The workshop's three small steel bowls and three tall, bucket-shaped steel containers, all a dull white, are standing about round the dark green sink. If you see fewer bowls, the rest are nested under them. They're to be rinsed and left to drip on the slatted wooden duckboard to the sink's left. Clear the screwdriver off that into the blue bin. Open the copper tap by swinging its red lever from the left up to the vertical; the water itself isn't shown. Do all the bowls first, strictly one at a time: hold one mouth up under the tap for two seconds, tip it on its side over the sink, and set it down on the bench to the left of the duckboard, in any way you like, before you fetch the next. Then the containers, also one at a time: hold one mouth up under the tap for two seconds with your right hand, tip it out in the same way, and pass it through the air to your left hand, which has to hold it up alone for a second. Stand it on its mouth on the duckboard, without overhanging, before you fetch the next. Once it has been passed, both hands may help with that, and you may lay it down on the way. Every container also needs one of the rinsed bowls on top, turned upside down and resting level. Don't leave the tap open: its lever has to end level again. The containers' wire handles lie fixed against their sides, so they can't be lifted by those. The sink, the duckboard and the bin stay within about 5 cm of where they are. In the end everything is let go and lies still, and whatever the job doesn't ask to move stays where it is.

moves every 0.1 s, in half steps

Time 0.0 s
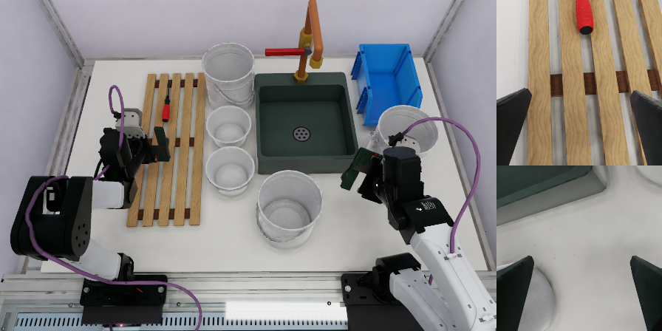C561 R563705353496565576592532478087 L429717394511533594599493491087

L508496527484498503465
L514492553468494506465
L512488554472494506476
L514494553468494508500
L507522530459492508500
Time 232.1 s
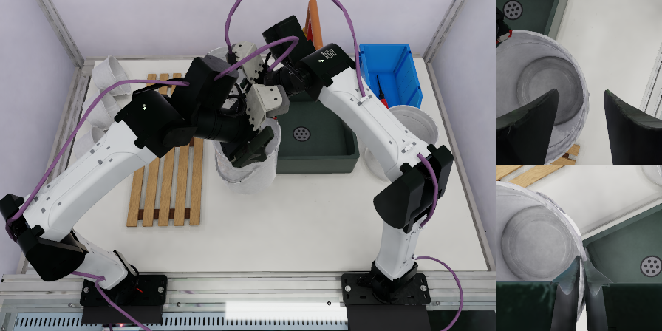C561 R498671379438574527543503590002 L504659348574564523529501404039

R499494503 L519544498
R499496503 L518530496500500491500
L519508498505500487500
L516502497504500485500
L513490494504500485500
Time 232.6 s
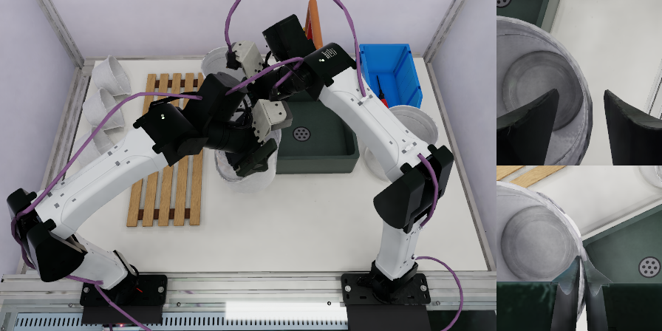C561 R498670379438573528543502590002 L505670348572566521529499404039

L512486492504500485500
L509486491505500487500
L508490490503500488500
L507494490502498490500
L507494492502498490500
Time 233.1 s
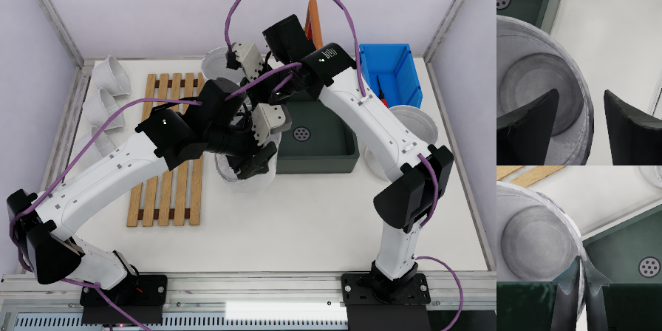C561 R498670379438573528543502590002 L505672348573565522529500404039

L507488492502498490500
L507484490502498490500
L507478490504498489500
L507478490502498490500
L506480489502498490500
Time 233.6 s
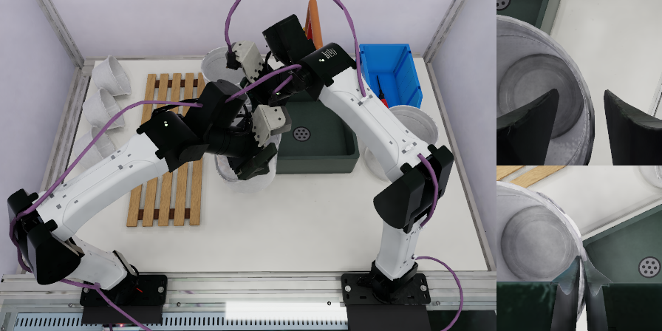C561 R498670379438573528543502590002 L506673349573564522529500404039

L505480491502498490500
L505482491503500492500
L503486497502500495500
L503494501
hold
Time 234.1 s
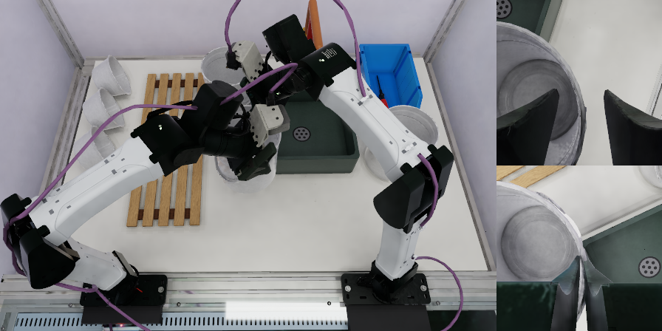C561 R498670379438573528543502590002 L506670347576561523529500404039

L501504502
L501504502
L500504500
L501504502
L500504500
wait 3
L500504500498500501461
L500504500498500501461
L500504500498500501476
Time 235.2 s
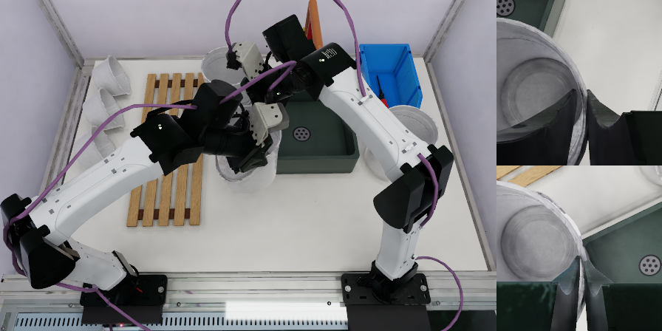C561 R499671379439574528544502590002 L506670348575561524531500405007

L504504494500504500493
L504502494500504500493
L504504494500504500493
L504504494
L504502494
L504502494
L504502494
L502502495
L502504495
L502502495
L502502495
L501502493
L501502493
L501502493
L501502493
L501502493
R500494500502500504540 L501502493
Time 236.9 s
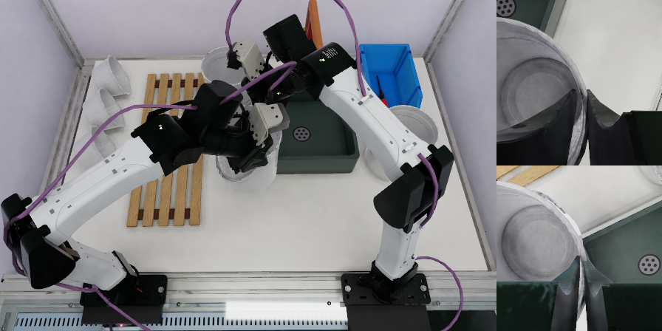C561 R499670380438574528544502590005 L506671348576561524530500405007

R500488500503500505540 L501500493
R511472495505500511540 L500496500
R530464484506504513540 L497474526506492495494
R547454474507506521540 L497462541514486491494
R557448467510506531530 L496460544516484491494
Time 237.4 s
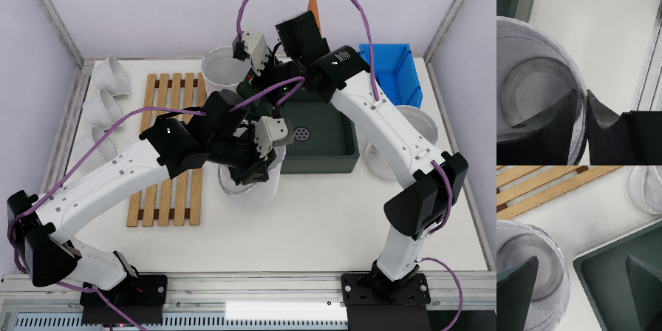C561 R498662380427560533541500591081 L506676342574566514524494403007

R560458468511504533508 L491456542510482489494
R556474470507504534500 L486452537506484484494
R558500473502500528500 L474448530493480479494
R561522470495496522500 L463448524481476473494
R560542463491490515500 L457450516470474468494
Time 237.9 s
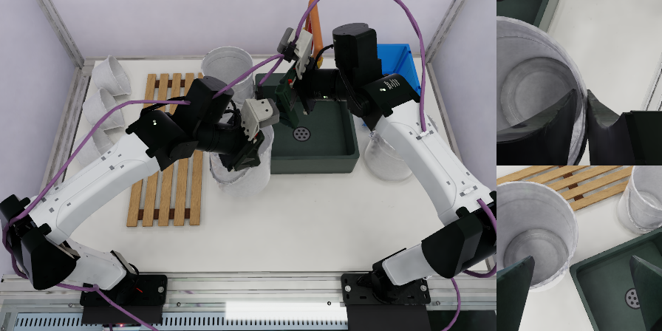C561 R510654376415538538540498592086 L501671351575562523536490407007

R561554461490488511500 L458458504464476466494
R551572457488486508500 L466474494459478464494
R543584456487486506500 L472490487453482465494
R532594454486486504500 L480500485450482464494
R528598456487486501500 L485498487449482462494
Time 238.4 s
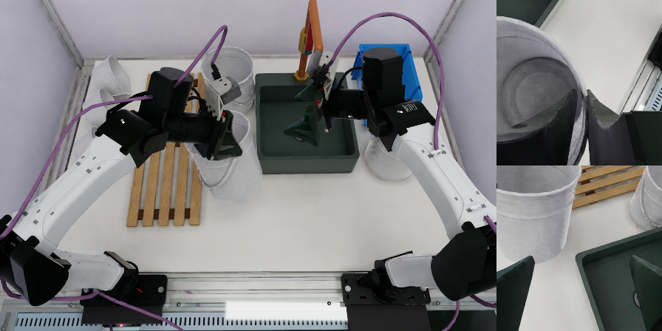C561 R518662371410530531532500595086 L492668354580554526548468418007

R524598456487488501500 L490498487453482460494
R522598457489490501500 L493492485454484457494
R521600455490492502500 L494492487454484457494
R520600453490494502500 L494492487453484456494
R520598453490494502500 L495496489453484456494
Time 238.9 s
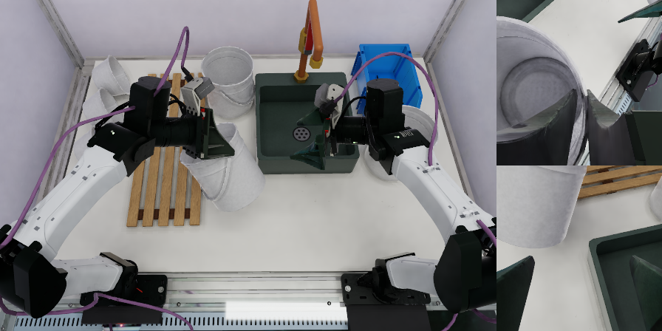C561 R521676365406525523524499597086 L488671356585545528552441438007

R519596456490496502500 L494498487452484454494
R515596456493496503500 L495498489452486454494
R512598455493496503500 L493496490452486454494
R506598455493496503500 L490494493454486453494
R501594460494498505500 L489494494454486453494
